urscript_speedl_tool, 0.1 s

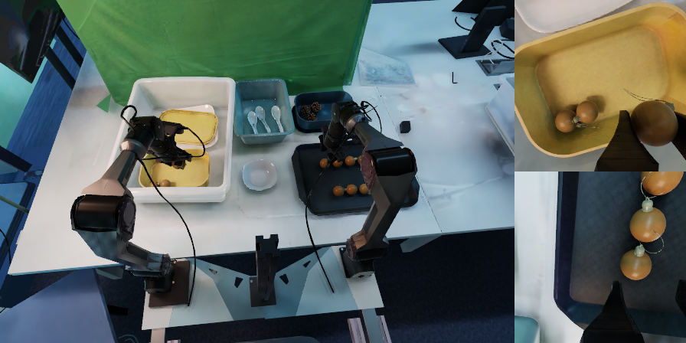R 249 811 547, 0 100 -1, 27 -1 -96, 52. L -266 752 476, 7 99 14, 97 -4 -23, 36. Camera 893, 0 86 51, 100 1 0

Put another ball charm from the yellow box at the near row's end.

speedl(in_tool([-0.002, -0.001, -0.003, 0.00, 0.00, 0.00]), a=5) # right
rq_move(123) # right
speedl(in_tool([0.053, 0.018, -0.049, -0.10, 0.23, 0.34]), a=5) # left
rq_move(190) # left
